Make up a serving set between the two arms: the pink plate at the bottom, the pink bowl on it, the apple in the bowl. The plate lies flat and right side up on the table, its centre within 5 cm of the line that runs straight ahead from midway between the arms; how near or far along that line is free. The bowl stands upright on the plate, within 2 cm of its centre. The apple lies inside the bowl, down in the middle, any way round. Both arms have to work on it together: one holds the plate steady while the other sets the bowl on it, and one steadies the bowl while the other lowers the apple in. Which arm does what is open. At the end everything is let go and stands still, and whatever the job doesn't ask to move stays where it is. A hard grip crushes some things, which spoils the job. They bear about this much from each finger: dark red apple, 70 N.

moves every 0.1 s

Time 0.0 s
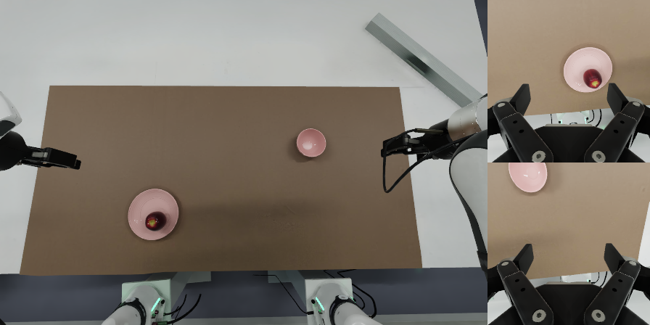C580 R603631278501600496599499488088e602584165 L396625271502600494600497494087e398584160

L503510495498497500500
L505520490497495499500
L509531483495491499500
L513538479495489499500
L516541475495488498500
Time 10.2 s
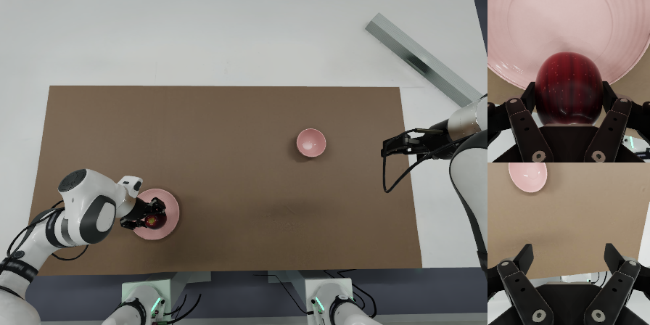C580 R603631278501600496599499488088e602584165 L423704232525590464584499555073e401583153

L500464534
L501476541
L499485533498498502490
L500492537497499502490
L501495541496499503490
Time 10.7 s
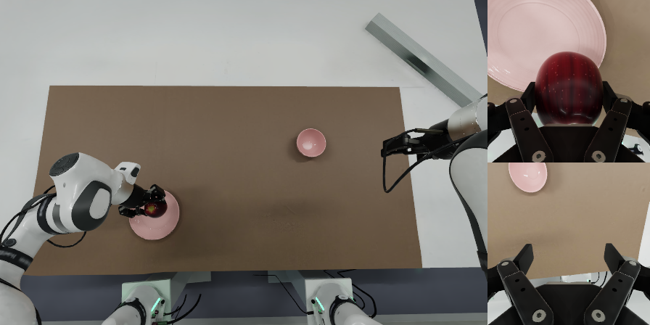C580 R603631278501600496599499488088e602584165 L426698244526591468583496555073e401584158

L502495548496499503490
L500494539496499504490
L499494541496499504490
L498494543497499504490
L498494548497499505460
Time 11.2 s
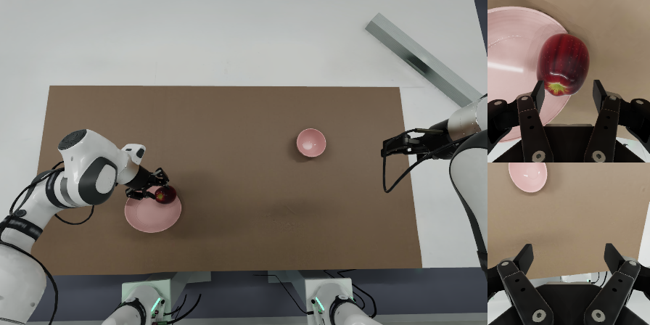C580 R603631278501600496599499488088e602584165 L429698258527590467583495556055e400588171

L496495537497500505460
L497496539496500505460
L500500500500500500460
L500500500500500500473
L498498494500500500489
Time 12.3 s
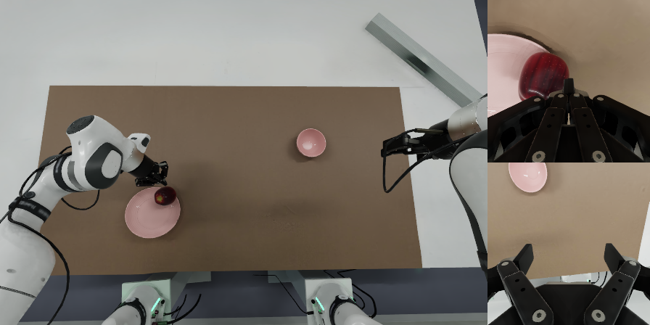C580 R603631278501600496599499488088e602584165 L431699266528590467584494554007e400591178

L496478502509511501540
L496473502511516502540
L494473497514519503540
L491475491515521505540
L489484485515522506537
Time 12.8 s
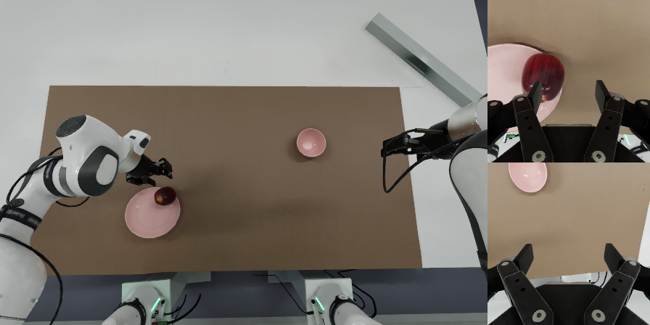C580 R603631278501600496599499488088e602584165 L432691267524594475593486535070e401588172

L487490481515522506524
L487496480516522506511
L487499480516522505500
L487500479516523506500
L487499479516523506500
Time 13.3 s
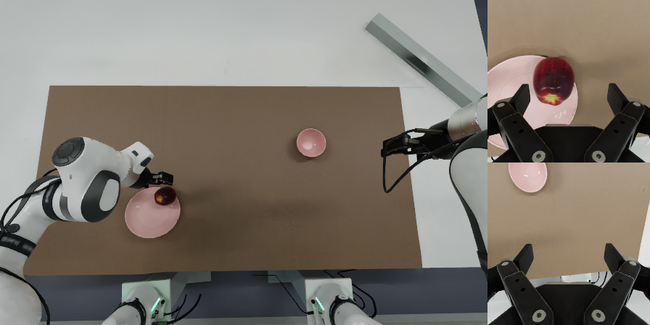C580 R603631278501600496599499488088e602584165 L431690263517598488598483505088e402584159

L488498479516523506500
L488498480516522505500
L488497480516522505500
L488497480516522505500
L489497480516522505500
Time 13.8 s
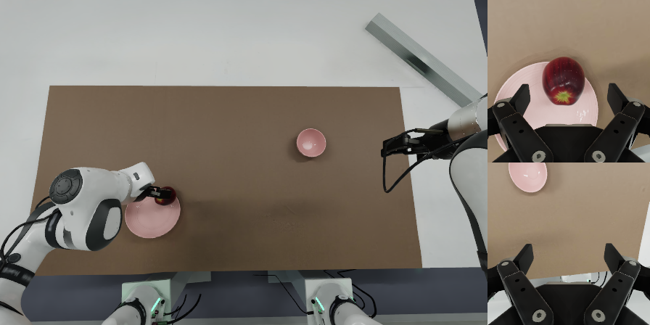C580 R603631278501600496599499488088e602584165 L429691259514599503596487474088e403582147

L490496481515520505500
L492495483512516504500
L493495485511515503500
L493495486511515502500
L494495488510513502500
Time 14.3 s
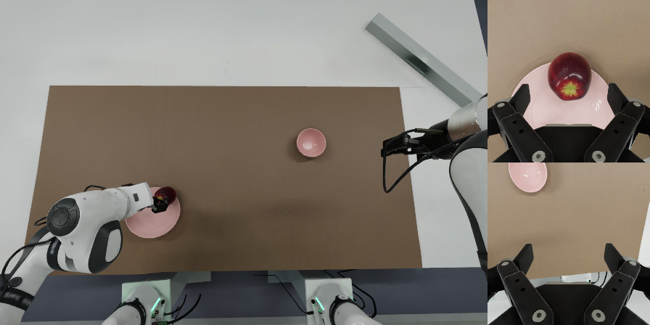C580 R603631278501600496599499488088e602584165 L427692255512598515588496453088e402582137

L496495488508511501500
L498494489507509501500
L499493491505506500500
L500493493504504500500
L500493494503502499500
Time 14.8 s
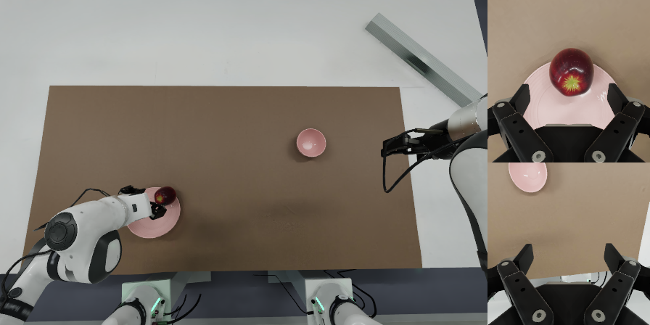C580 R603631278501600496599499488088e602584165 L426692253512597519584500446088e401583132

L500493495
L501493496
L501493496
L501494496
L501496497
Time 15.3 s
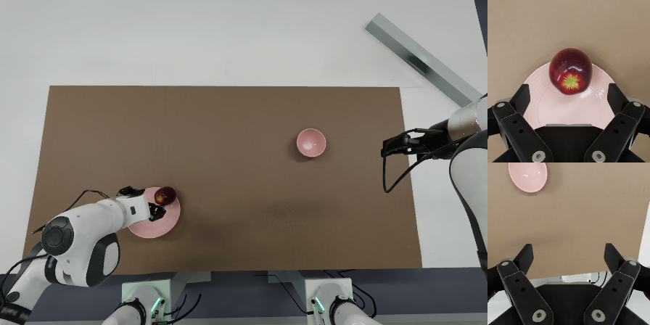C580 R603631278501600496599499488088e602584165 L426691252513597521584500445088e400583130

L500498498
hold
hold
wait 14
L502509502
L503517502
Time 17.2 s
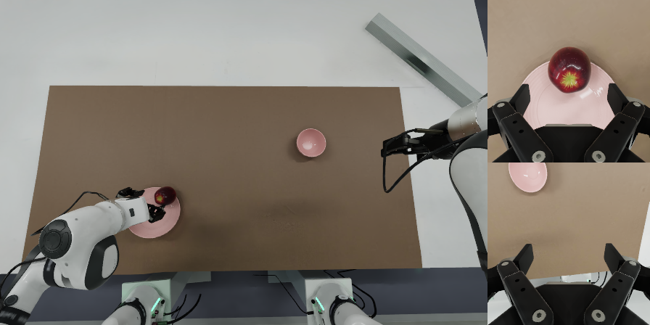C580 R603631278501600496599499488088e602584165 L426691252513597521584501445088e400583130

L505526503
L506532503
L508535504
L508534505
L508525504
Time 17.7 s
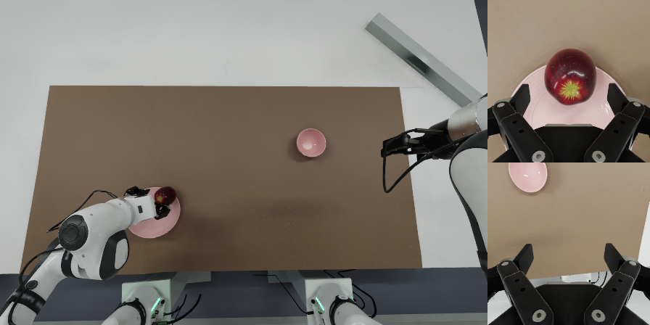C580 R603631278501600496599499488088e602584165 L427701253513597521584500446088e401582137

L507522504
L507519504
L507517504
L507516503
L507514502
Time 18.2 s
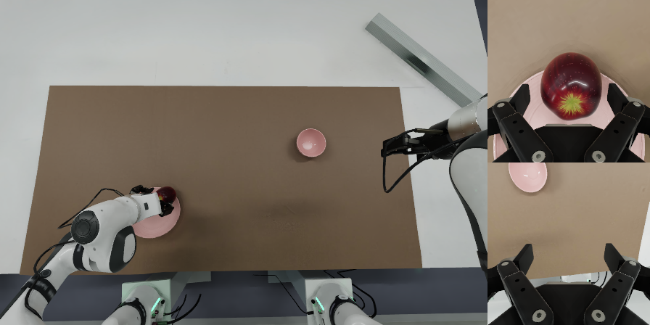C580 R603631278501600496599499488088e602584165 L427707254513597521584500446088e402582144

L507513502
L507512502
L506511502
L506510502
L506508501
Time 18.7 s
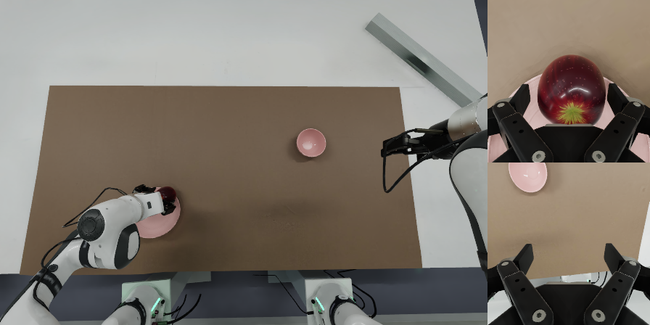C580 R603631278501600496599499488088e602584165 L428711255513597521584500446088e402582147

L506505501
L506503501
L506502501
L506501501500501500460
L506501500500501500460
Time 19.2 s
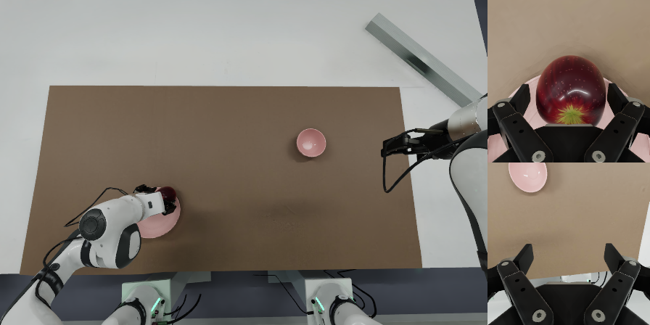C580 R603631278501600496599499488088e602584165 L428712255513597521584500445081e402582148

L505501501500501500460
L503501501500500500460
L502501501500500500460
L501501501500500500460
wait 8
L500495500
L500489500
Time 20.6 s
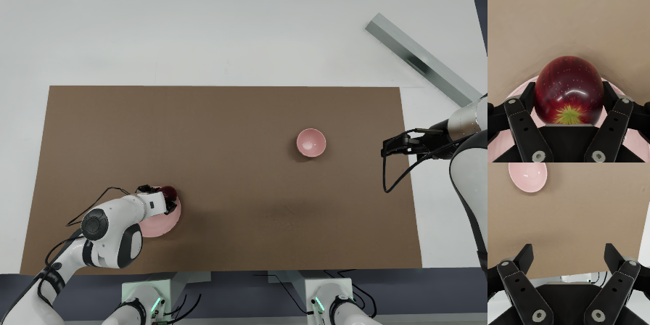C580 R603631278501600496599499488088e602584165 L429712255513597521583501445075e403582149

L500484500
L500479499
L499472500498495501490
L498466500496491502490
L497463510493484504490
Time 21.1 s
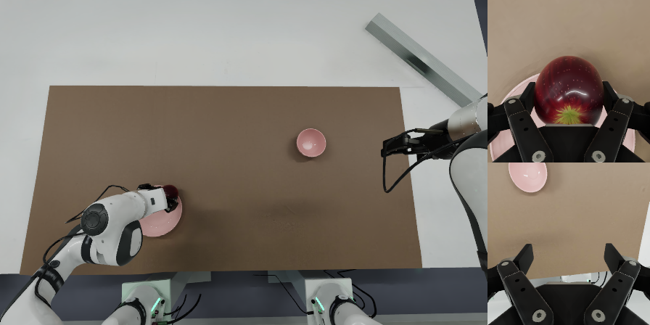C580 R603631278501600496599499488088e602584165 L432708257513597518586498449075e403583149

L493461520492480506490
L490468532491477507490
L490478541490476507490
L490489547489476508490
L491496551488475508490
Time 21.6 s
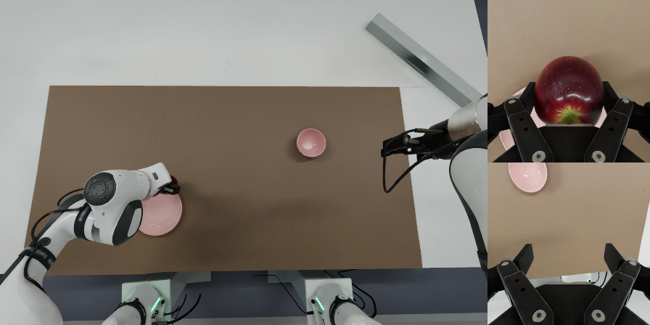C580 R603631278501600496599499488088e602584165 L433700267505600508597497474075e404584157

L492497553488475508490
L492496553488475508490
L490498552489477508490
L489500552491480508490
L488511543494486507490
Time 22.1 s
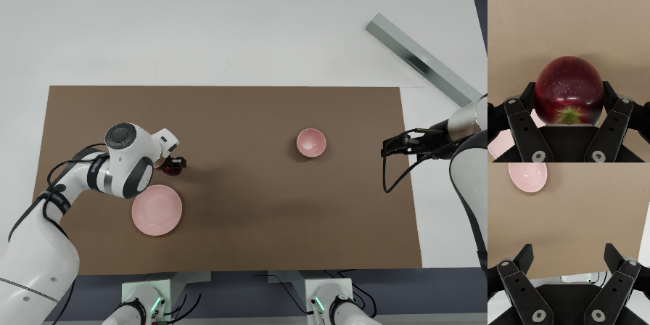C580 R603631278501600496599499488088e602584165 L435704283501600493600499502075e404592180

L486522535497492506490
L485516522499495506490
L484510514500497506490
L484502511502498506490
L484498509503498506490
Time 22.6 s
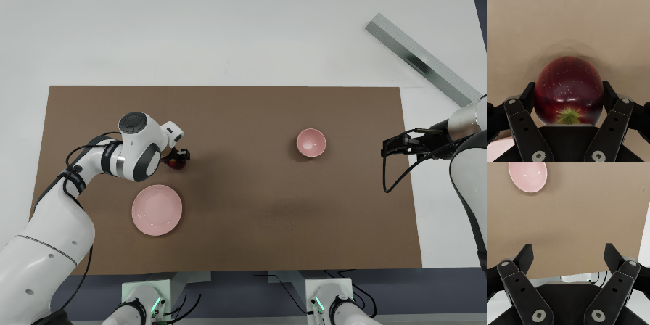C580 R603631278501600496599499488088e602584165 L436714289502599489600499506075e404599191

L484502508503498506490
L484502507503498506490
L484502507503499506490
L484502507503499506514
L484502507503499506513
L484502507503499506513
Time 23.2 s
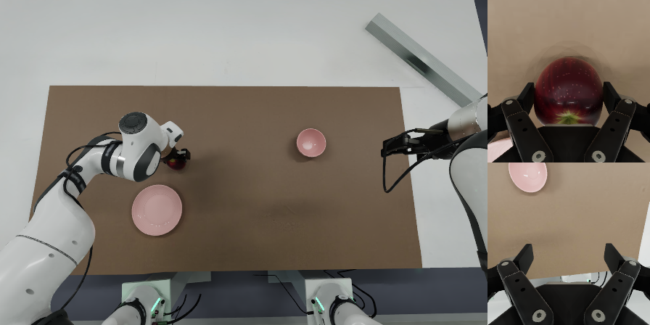C580 R603631278501600496599499488088e602584165 L435715290501599490600499506083e404599191

L484502507503499506510
L487486504502499505500
L492471503501499504500
L496455502
L497443499
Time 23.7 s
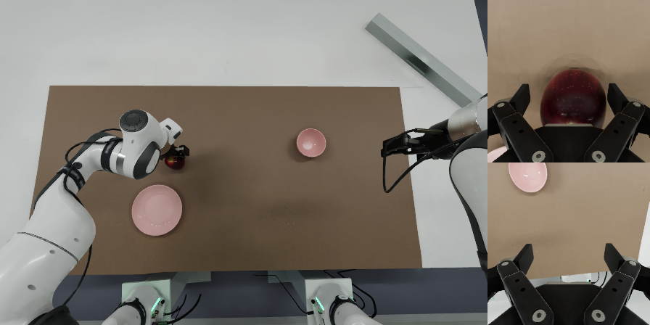C580 R603631278501600496599499488088e602584165 L433713293498600492600503507088e404600192

L497439497
L489441486500500500500
L482446476500500497500
L479454470500500496500
R499506503500499501460 L473467459499500491500
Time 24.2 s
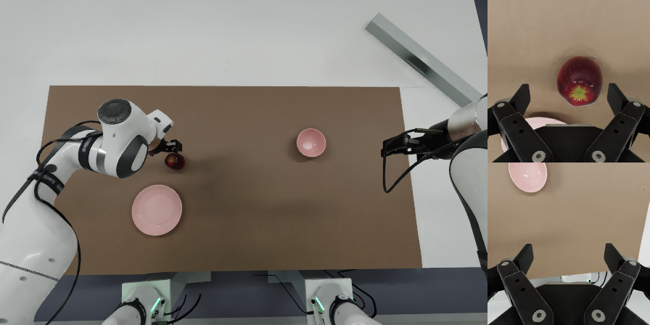C580 R603631278501600496599499488088e602584165 L430696293498600494600502508088e404595185

R498513507500499502460 L470478451500501488500
R497519510501498503460 L466486445500501486500
R497517509501498503463 L474490455501501489500
R495525512501497504479 L475490454502501489500
R493531515501496506487 L477490453503501488500
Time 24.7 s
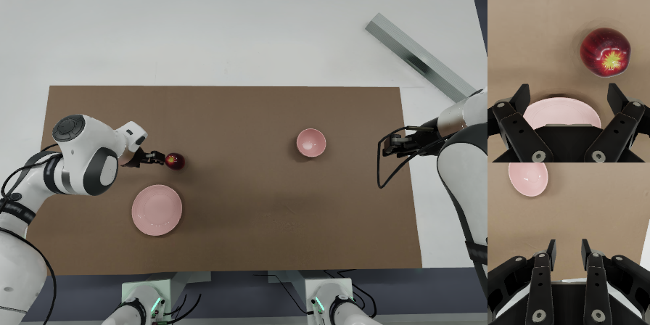C580 R603636282500600496599500489035e603585167 L419695282511599493599490509088e400589174

R492539519501495507500 L474490450503501486500
R494531514501496506500 L479489458503501489500
R494533515501495506500 L478488457504501489460
R493534517502495507500 L479488456504501487460
R492539519502495508500 L477489452505501486460
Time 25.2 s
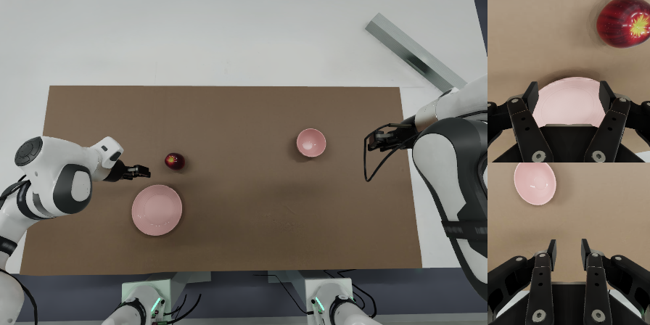C580 R600649288494600497600506494035e603586172 L409695270524597495597476509064e398585163

R494531514501496507500 L481490460504500489460
R495533515501496507500 L480489459504500489471
R494534518502495507500 L482488458505500487480
R493539521502495508500 L479488454505501485491
R494531515501496507500 L485488459504501488500
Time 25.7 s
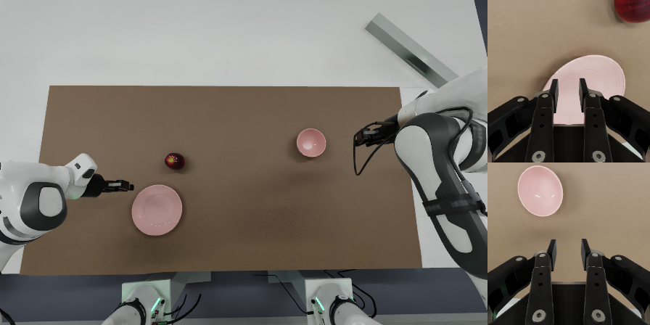C580 R599660295489599497599511498035e604589177 L400695261535594498593465510027e397583155

R493533516501496507500 L484487458504501487500
R493534518502495507500 L486486457505501486500
R491538521502495508500 L483486454505501484500
R493530516502496506500 L488486462505501487500
R493533515502496506500 L489489462505501487500
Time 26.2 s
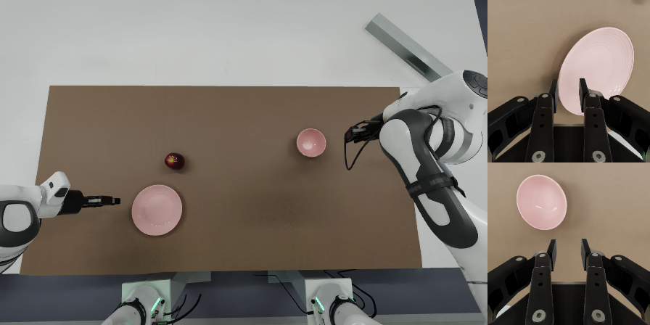C580 R597675301482598497598518503035e605593185 L389695248547588499588453510027e395582148

R491535515502497506500 L491493462506501486500
R489539516502496506500 L489496459506500484500
R491531512501497505500 L494495467506500487500
R491531509501498504500 L502501475507500487500
R491528507501499504500 L511506484507500488500
